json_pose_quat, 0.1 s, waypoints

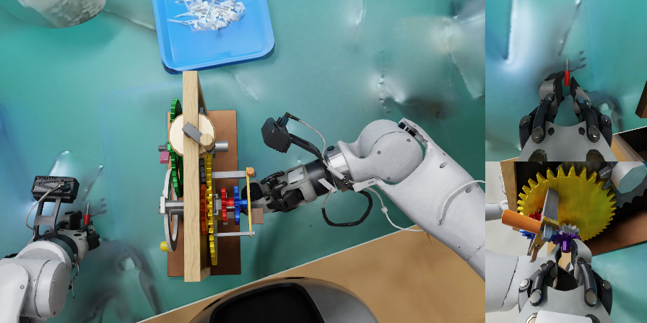R 302 -24 126, -6 98 -19, 53 -13 -84, 18. L 364 272 13, 36 -13 -92, -33 -94 0, 9. Camera 233 5 946, 17 -5 -98, -30 -96 0
{"right": {"position": [0.302, -0.024, 0.126], "rotation": [0.617, -0.737, -0.231, -0.151], "gripper": 0.018}, "left": {"position": [0.364, 0.272, 0.013], "rotation": [0.035, 0.966, -0.166, 0.194], "gripper": 0.009}}

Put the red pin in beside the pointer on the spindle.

{"right": {"position": [0.303, -0.023, 0.127], "rotation": [0.617, -0.737, -0.230, -0.151], "gripper": 0.014}, "left": {"position": [0.364, 0.272, 0.039], "rotation": [0.035, 0.966, -0.168, 0.192], "gripper": 0.000}}
